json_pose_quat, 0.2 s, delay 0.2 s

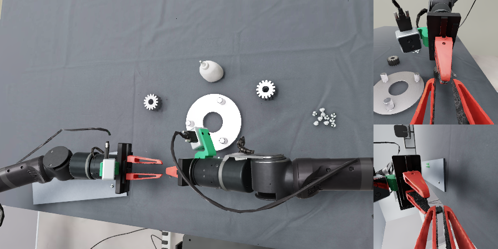R 247 66 110, -1 93 -37, 0 -37 -93, 8. L 252 100 115, -1 -99 -14, -100 1 1, 20. Camera 298 -197 703, 8 36 -93, 3 -93 -36
{"right": {"position": [0.247, 0.066, 0.110], "rotation": [0.562, -0.827, -0.004, 0.001], "gripper": 0.008}, "left": {"position": [0.252, 0.100, 0.115], "rotation": [0.466, 0.535, -0.534, 0.459], "gripper": 0.020}}

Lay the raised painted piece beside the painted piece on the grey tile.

{"right": {"gripper": 0.000}, "left": {"position": [0.250, 0.086, 0.108], "rotation": [0.467, 0.535, -0.534, 0.458]}}
